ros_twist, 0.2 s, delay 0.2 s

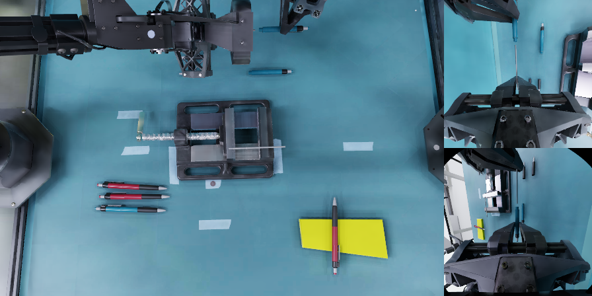R 222 -96 125, -48 33 -82, 86 0 -50, 9. L 216 39 114, 46 -33 -83, -87 2 -49, 0. Camera -156 1 782, 22 3 -98, -1 -100 -4

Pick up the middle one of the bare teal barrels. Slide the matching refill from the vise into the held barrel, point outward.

right_twist: {linear: {x: 0.000, y: 0.000, z: 0.000}, angular: {x: 0.00, y: 0.00, z: 0.00}}
right_gripper: {position: 0.000}
left_twist: {linear: {x: 0.002, y: -0.013, z: -0.001}, angular: {x: 0.00, y: 0.00, z: 0.00}}
left_gripper: {position: 0.000}
